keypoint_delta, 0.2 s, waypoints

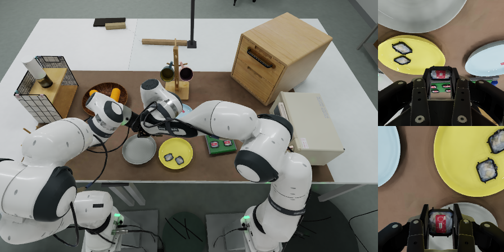R -134 924 547, 1 100 0, 3 0 -100, 37. L -167 919 547, 64 76 2, -3 0 100, 37. Camera 1037, 1 85 53, 100 -2 0

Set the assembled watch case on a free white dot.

R501499500500501463499501538 L500500500500500511500500488
